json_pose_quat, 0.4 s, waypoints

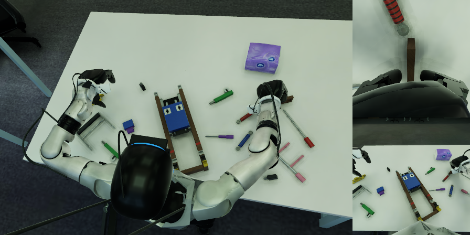R 429 -296 26, 10 -25 -96, 92 39 0, 28, tips -29 69 128, -29 104 123, -56 44 53. L 324 276 143, -1 -29 -96, 100 -2 0, 87, tips 33 32 121, 36 135 123, 53 40 49. Camera -98 -164 902, 42 21 -88, 20 -97 -14
{"right": {"position": [0.429, -0.296, 0.026], "rotation": [0.114, 0.548, 0.825, -0.077], "gripper": 0.028, "thumb": [-0.029, 0.069, 0.128], "index": [-0.029, 0.104, 0.123], "middle": [-0.056, 0.044, 0.053]}, "left": {"position": [0.324, 0.276, 0.143], "rotation": [0.102, 0.706, 0.693, -0.104], "gripper": 0.087, "thumb": [0.033, 0.032, 0.121], "index": [0.036, 0.135, 0.123], "middle": [0.053, 0.040, 0.049]}}

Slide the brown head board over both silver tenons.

{"right": {"position": [0.427, -0.297, 0.023], "rotation": [0.110, 0.555, 0.821, -0.074], "gripper": 0.000, "thumb": [-0.027, 0.080, 0.125], "index": [-0.026, 0.096, 0.121]}, "left": {"gripper": 0.092, "thumb": [0.033, 0.033, 0.121]}}
